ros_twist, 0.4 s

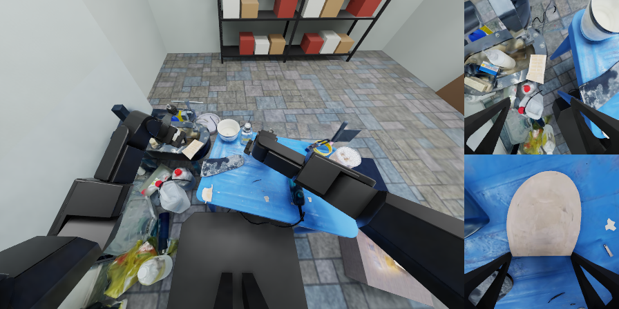R 522 -105 13, 9 -4 -99, -45 -89 -1, 99. L 561 274 112, 34 -16 -93, -42 -91 0, 99. Base. Camera 218 25 568, 50 0 -87, 1 -100 0

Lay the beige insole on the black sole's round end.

right_twist: {linear: {x: -0.004, y: 0.011, z: 0.007}, angular: {x: 0.04, y: 0.00, z: -0.02}}
right_gripper: {position: 0.089}
left_twist: {linear: {x: 0.000, y: 0.000, z: 0.000}, angular: {x: 0.00, y: 0.00, z: 0.00}}
left_gripper: {position: 0.099}
cmd_vel: {linear: {x: 0.000, y: 0.000}, angular: {z: -0.002}}
